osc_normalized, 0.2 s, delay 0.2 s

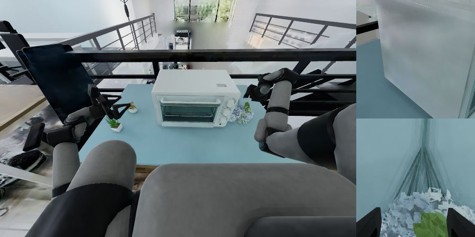R 613 -381 148, 55 -5 -83, -35 -92 -17, 49. L 471 333 238, 71 -70 -9, -70 -71 0, 90. Base. Camera 60 62 555, 68 1 -73, 0 -100 -1

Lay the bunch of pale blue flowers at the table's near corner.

[0.000, 0.000, 0.000, 0.000, 0.000, 0.000, -0.09, 0.000, 0.000, 0.000, 0.000, 0.000, 0.000, -0.99, 0.061, -0.014, 0.000]
